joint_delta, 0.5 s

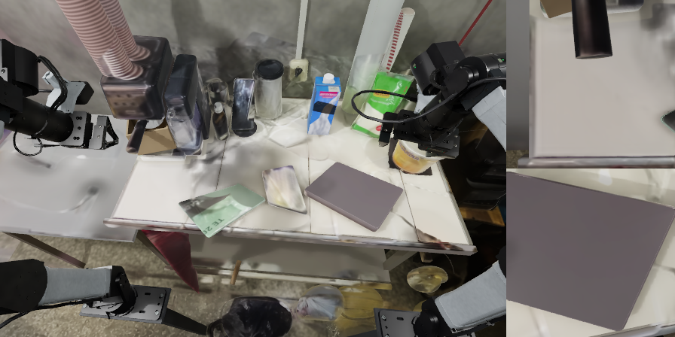R joints 15 96 107 -85 6 28, 335 -289 406, 30 -3 -95, -23 -97 -3, 98. L joints 13 76 98 -84 6 11, 272 403 459, 48 0 -88, 0 -100 0, 98. Camera -77 -1 868, 58 9 -81, 9 -99 -4

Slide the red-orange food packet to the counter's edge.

R553587596476526641500
